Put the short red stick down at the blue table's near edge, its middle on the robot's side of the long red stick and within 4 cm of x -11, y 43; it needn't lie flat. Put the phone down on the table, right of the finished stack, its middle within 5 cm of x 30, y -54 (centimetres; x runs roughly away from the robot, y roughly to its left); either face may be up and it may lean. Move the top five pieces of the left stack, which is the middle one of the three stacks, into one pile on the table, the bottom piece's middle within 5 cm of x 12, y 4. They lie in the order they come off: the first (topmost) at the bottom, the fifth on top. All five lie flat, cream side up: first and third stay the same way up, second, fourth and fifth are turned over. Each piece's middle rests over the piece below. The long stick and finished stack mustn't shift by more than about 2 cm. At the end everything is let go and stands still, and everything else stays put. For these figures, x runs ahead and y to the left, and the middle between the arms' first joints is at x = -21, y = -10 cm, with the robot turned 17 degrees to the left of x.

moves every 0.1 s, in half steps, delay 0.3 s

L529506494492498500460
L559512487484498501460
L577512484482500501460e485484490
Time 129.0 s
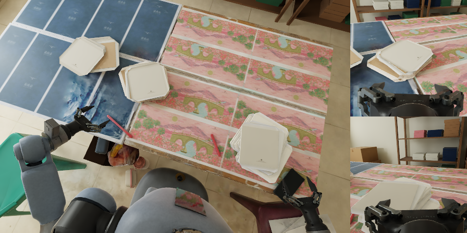C573 R629702245491526596600500509103e551688142 L420703315553557563576499435104e407680183

L547506491490500503460e481482491
L549506488490500503471
L561512487484498501484
L576520474478502504495e340310521
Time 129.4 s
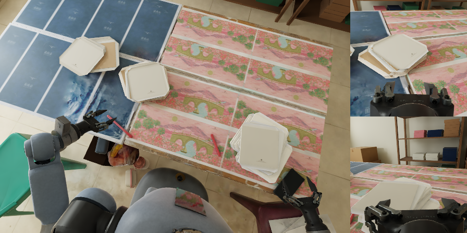C573 R629702245491526596600500509103e551688142 L429705313552563558578493437057e403676183

L547522474483502505500e398370529
L549520475485502504500
L560516483482498501500
L579514477480502502500e435412594
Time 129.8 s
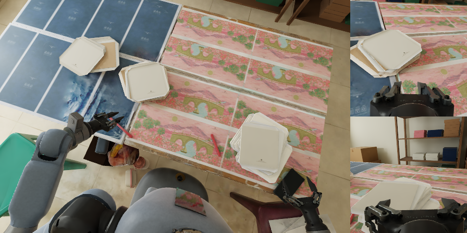C573 R629702245491526596600500509103e551688142 L439706312550568554579488440035e384655183

L547512482488502503500e459434566
L547512482488500503500
L558514483482496501500
L578510482482500501500e477472609
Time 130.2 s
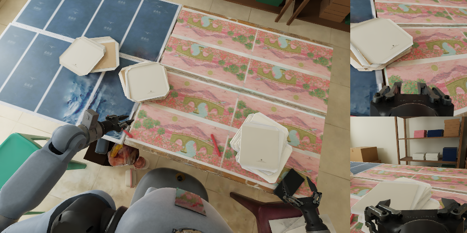C573 R629702245491526596600500509103e551688142 L452709308549575544580482443034e371637198

L547508489490500503500
L547508489490498503500
L559512487486494502500e493450621
L575510485486496502500e504422657
